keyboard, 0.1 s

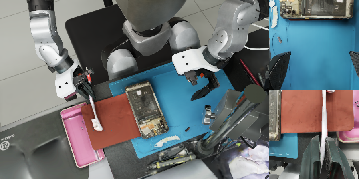R -116 747 371, 53 74 -41, -85 47 -25, 6. L 127 679 374, -40 91 -12, -32 -1 95, 82. Camera 766, 0 89 46, 100 0 0

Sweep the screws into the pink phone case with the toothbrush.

R> a3 s1 x6
